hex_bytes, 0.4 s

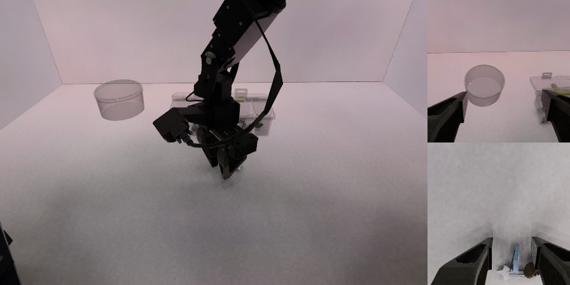R 9 312 360, -1 100 1, -54 -1 84, 33. L -254 1 373, 13 42 90, 99 -10 -10, 69. Camera 337, -1 59 81, 100 1 0

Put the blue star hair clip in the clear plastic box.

78E7F680A8027FF802880800800800800800800000
